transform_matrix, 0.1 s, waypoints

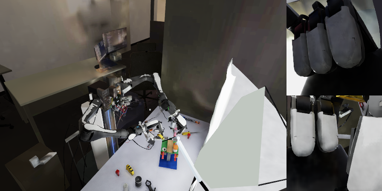R 440 -16 219, 43 32 -85, -26 -85 -45, 15, tips 34 94 73, 35 53 77, 22 77 10, 38 76 -3, 52 74 -17. L 489 145 139, 11 -78 -61, 90 34 -27, 14, tips 33 -88 72, 34 -47 74, 21 -71 12, 36 -70 -1, 51 -70 -13. Camera 782 -809 1092, -45 72 -53, 85 53 0
right matrix: 0.863 -0.265 0.430 0.440 -0.419 -0.851 0.316 -0.016 0.283 -0.453 -0.846 0.219; gripper: 0.015; thumb: 0.034 0.094 0.073; index: 0.035 0.053 0.077; middle: 0.022 0.077 0.010; ring: 0.038 0.076 -0.003; little: 0.052 0.074 -0.017
left matrix: -0.425 0.898 0.114 0.489 0.517 0.344 -0.784 0.145 -0.743 -0.274 -0.611 0.139; gripper: 0.014; thumb: 0.033 -0.088 0.072; index: 0.034 -0.047 0.074; middle: 0.021 -0.071 0.012; ring: 0.036 -0.070 -0.001; little: 0.051 -0.070 -0.013

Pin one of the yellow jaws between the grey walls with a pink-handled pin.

right matrix: 0.839 -0.022 0.544 0.483 -0.204 -0.940 0.275 0.027 0.505 -0.341 -0.792 0.246; gripper: 0.000
left matrix: -0.419 0.901 0.117 0.489 0.519 0.343 -0.783 0.145 -0.745 -0.267 -0.611 0.139; gripper: 0.000; thumb: 0.033 -0.089 0.072
